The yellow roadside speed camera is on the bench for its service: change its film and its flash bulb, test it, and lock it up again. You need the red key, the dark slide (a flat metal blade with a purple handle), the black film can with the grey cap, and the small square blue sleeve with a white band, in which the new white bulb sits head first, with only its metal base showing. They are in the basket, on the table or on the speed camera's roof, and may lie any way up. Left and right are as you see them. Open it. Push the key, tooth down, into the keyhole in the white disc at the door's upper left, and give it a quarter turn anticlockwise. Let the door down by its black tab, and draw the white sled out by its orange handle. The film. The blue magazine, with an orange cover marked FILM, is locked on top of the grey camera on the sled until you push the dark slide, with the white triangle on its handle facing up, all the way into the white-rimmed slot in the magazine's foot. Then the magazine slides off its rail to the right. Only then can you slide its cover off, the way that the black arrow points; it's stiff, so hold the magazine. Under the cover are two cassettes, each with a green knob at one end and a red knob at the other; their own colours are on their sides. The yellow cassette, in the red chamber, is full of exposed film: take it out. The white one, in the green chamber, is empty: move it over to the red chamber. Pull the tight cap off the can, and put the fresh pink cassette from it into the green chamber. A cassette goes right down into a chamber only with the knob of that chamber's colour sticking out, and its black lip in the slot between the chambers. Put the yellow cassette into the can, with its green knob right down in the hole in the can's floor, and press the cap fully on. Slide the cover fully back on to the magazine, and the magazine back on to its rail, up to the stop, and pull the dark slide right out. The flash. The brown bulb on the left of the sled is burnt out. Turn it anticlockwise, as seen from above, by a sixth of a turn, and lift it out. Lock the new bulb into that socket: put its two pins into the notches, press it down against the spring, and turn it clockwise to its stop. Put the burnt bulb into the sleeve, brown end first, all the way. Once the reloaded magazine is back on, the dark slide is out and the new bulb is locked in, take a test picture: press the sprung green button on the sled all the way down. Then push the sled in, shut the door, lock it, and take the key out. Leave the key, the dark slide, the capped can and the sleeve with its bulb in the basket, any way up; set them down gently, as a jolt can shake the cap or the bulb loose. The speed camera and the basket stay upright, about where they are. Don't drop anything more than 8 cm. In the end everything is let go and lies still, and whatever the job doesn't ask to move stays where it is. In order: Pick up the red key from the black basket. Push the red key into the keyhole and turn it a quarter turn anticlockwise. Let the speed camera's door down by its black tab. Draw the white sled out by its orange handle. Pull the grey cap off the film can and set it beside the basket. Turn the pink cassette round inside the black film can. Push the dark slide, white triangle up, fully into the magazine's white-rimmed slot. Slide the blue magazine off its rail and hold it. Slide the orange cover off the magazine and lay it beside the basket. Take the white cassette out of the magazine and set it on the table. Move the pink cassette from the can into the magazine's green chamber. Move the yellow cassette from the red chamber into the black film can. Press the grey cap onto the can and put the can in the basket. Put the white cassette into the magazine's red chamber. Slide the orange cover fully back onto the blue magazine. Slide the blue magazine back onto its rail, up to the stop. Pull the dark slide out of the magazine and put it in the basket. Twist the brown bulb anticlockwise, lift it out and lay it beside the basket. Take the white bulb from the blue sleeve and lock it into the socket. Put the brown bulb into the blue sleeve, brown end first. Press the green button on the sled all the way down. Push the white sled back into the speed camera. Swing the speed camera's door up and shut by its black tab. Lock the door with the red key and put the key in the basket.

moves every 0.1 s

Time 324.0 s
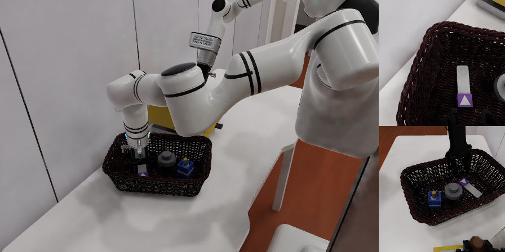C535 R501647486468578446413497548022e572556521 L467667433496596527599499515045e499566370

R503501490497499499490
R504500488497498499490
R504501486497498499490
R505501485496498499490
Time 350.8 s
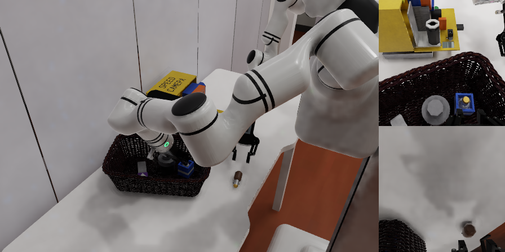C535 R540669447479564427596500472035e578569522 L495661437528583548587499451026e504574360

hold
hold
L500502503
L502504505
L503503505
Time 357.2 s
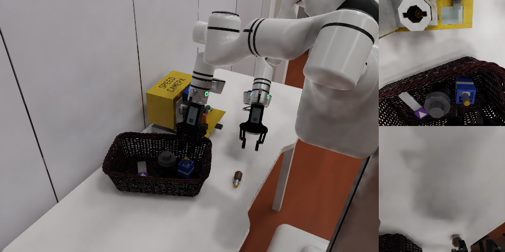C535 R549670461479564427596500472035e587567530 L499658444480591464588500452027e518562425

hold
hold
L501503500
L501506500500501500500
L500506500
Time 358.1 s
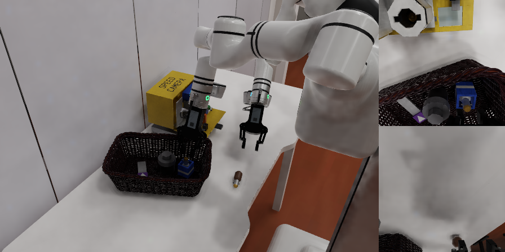C535 R549670461479564427596500472035e587567530 L499662444479590462587500451027e521565427

L500507500
L499506499499501501500
L500506499
L501507500
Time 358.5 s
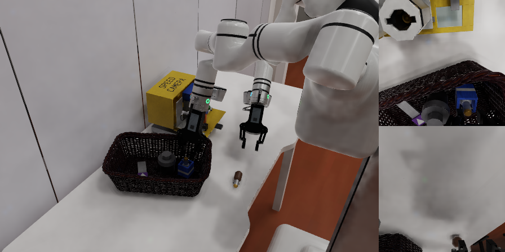C535 R549670461479564427596500472035e587567530 L499664444478590462587500450027e523567428

L500506500
L499505499
L498506498
L499506498
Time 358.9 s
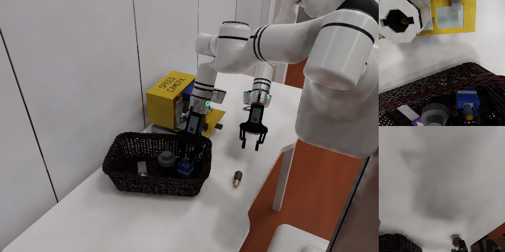C535 R549670461479564427596500472035e587567530 L499666444478590462587500450027e524569428

L499505498
L499505498
L498505497
L499504498500500500474
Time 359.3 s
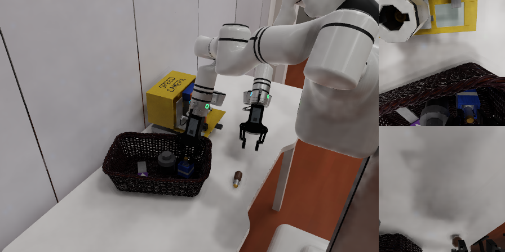C535 R549670461479564427596500472035e587567530 L498668443478590462587500450023e524570428

L499502499500500500474
L500501500500500500481
L500501499500500500481
L500500500500500500481
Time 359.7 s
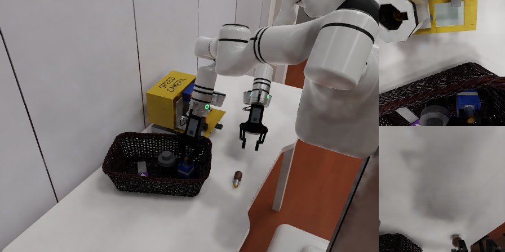C535 R549670461479564427596500472035e587567530 L498668443478590462586500450020e524570428

hold
hold
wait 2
L500499500
hold
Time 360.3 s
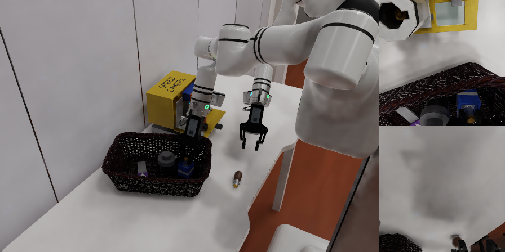C535 R549670461479564427596500472035e587567530 L498668443478590462586500450020e524570428

hold
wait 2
L500500500500500500514
L500500500500500500506
hold
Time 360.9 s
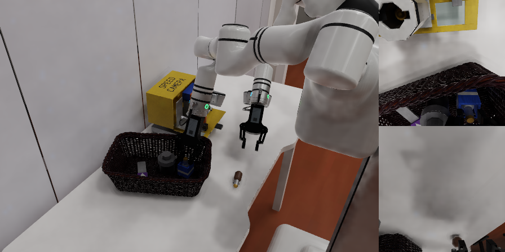C535 R549670461479564427596500472035e587567530 L498668443478590462586500450028e524570428

hold
hold
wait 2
L502488503
L504476506
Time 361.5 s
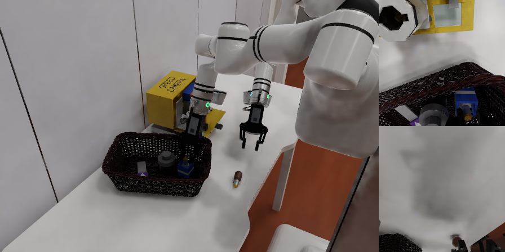C535 R549670461479564427596500472035e587567530 L499666443478590461587499450027e524569428

L502468508503498499500
L500466506506496498500
L497476501511494497500
L496487498514492495500
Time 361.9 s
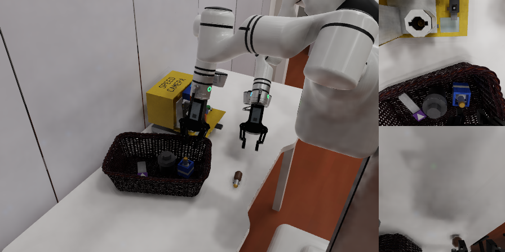C535 R549670461479564427596500472035e587567530 L502655446485595471589501455027e512559420

L495492495515490494500
L495494495515490495500
L496497493515491495500
L496498492515490495500
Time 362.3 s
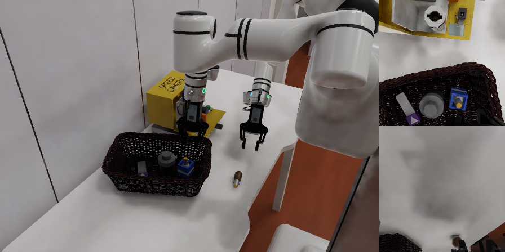C535 R549670461479564427596500472035e587567530 L502653445496600491594501467027e501555401

L495500490515490496500
L496501489516490497500
L496504488516490497500e494498444
L496505487515490497500e499499445
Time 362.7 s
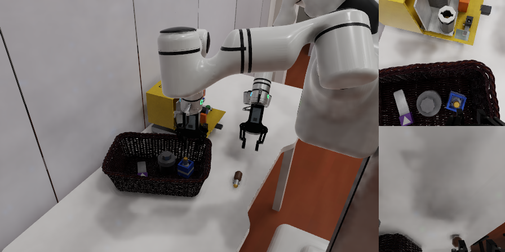C535 R549670461479564427596500472035e587567530 L502653442501599514598502480027e497556379

L496506486515490498500
L496507486515490498500
L497507486515489499500
L497507488515488499500
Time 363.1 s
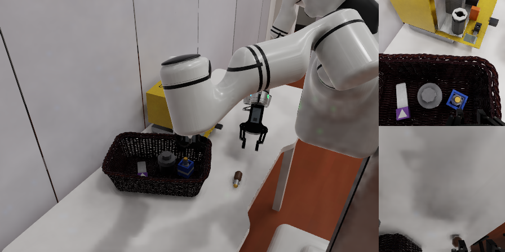C535 R549670461479564427596500472035e587567530 L502655437500593536600502495027e501559358

L498507490515489499500
L497507491514488500500
L499506494513487501500
L499506496513487501500
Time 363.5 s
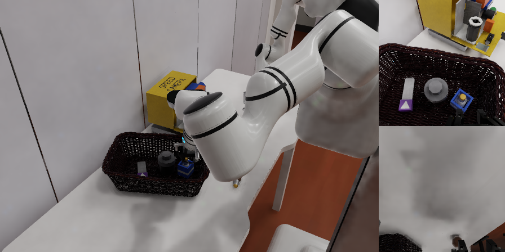C535 R549670461479564427596500472035e587567530 L500657435491584554599502514027e511565342

L501507500510491500500
L502508501506494500500
L499506505505495501500
L500507504504494500500
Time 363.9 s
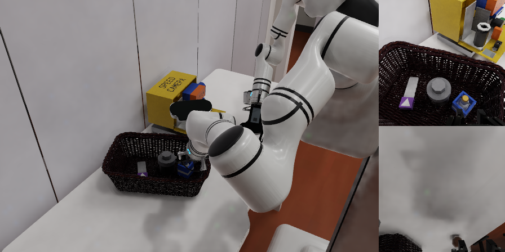C535 R549670461479564427596500472035e587567530 L500660436485578560597501523027e519573337

L500504503503496500500
L501502501
hold
hold
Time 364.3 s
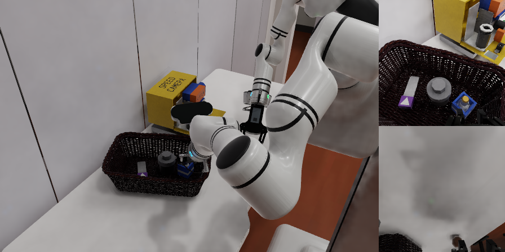C535 R549670461479564427596500472035e587567530 L500660436484577561597500526027e521576336

hold
L499501503
L499503505
L499503506
L499502506
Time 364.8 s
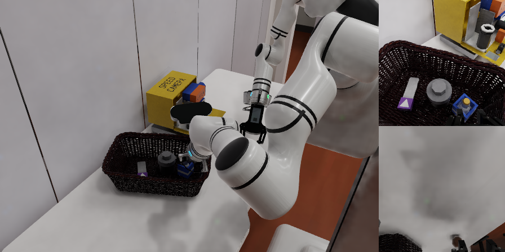C535 R549670461479564427596500472035e587567530 L500661438483577561597500526027e521578337

L499503507500500499500
L499503506
L500503506
L500503506
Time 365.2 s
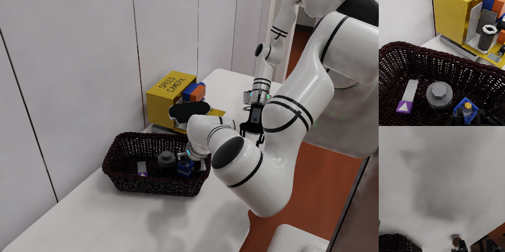C535 R549670461479564427596500472035e587567530 L499662440484577561597500526027e520579339

L500503506
L500503506
L500503506
L500503506
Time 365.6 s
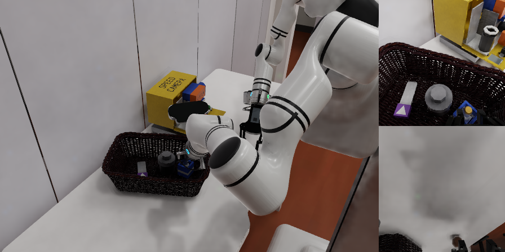C535 R549670461479564427596500472035e587567530 L499663442484577561597500526027e519581341

L500503505
L500504505
L499504504
L500504504
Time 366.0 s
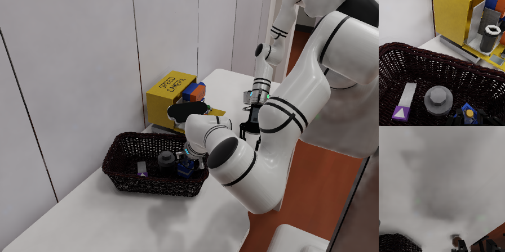C535 R549670461479564427596500472035e587567530 L498665444484578561597500526027e519582343

L500504504
L501504504
L500502503501501500474
L501501502501501500474
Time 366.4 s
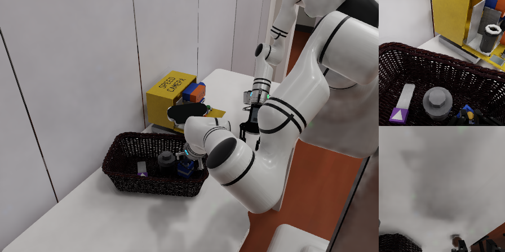C535 R549670461479564427596500472035e587567530 L498666445484577562597499526015e519583344

L500500500500500499486
L500500500500500500488
L500500500500500500488
L501500500500500500488
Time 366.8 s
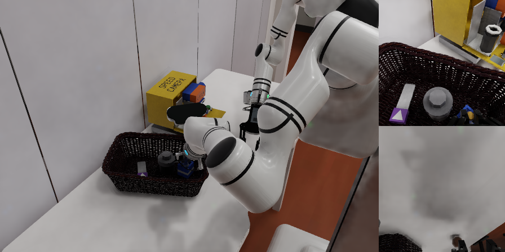C535 R549670461479564427596500472035e587567530 L498666445484577562597499526014e518583344

hold
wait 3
L500493500
L499487500
L498475500
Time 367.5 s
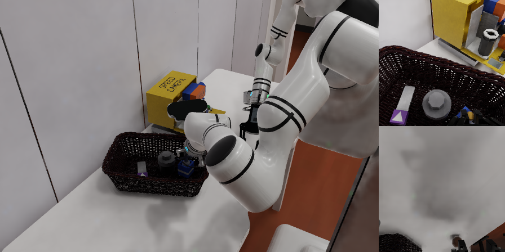C535 R549670461479564427596500472035e587567530 L498664445485577562597499526014e518582343

L498467499
L497471497498496495490
L496481493497492488490
L496486493497491486490
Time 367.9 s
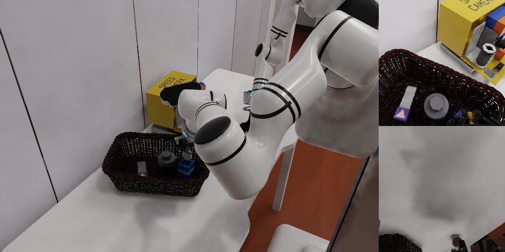C535 R549670461479564427596500472035e587567530 L498652444489580559594488533014e513572343

L495488493497490485490
L497490493497490485490
L497489493497490485490
L499491492497489485490
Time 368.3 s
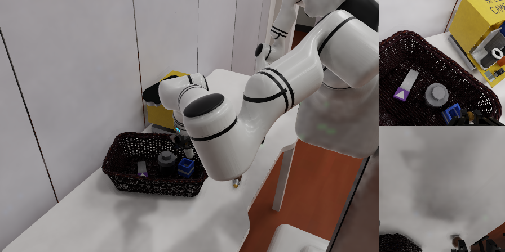C535 R549670461479564427596500472035e587567530 L498648441499583555582469547014e509565344

L499491492498489485490
L500493491498489485490
L500493491498489485490
L502494490497489485490
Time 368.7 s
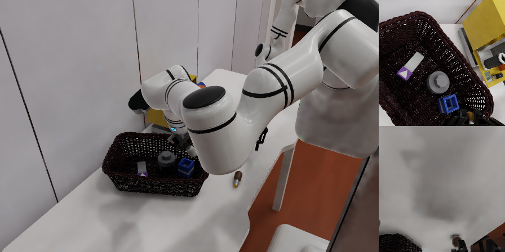C535 R549670461479564427596500472035e587567530 L498645437509584553565454561014e508563344

L502494489498489485490
L503496488498489485490
L504498487498488485490
L506499486497488485490
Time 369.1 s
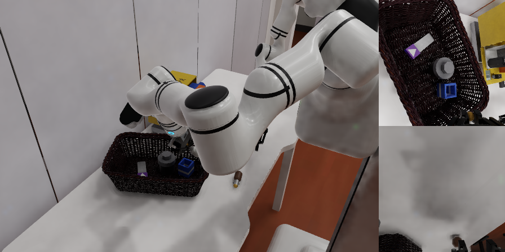C535 R549670461479564427596500472035e587567530 L500644433519583553543444571014e509562343

L505499485497488485490
L506501484498488485490
L507502484498488485490
L509505482497488485490e505498493
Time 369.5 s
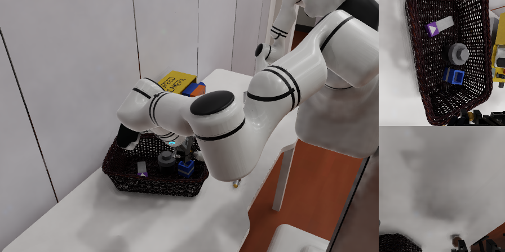C535 R549670461479564427596500472035e587567530 L503645426527579554517440578014e511562341

L510505482497488486490
L510507479496487486490
L511509479496487485490
L513511479497488485490
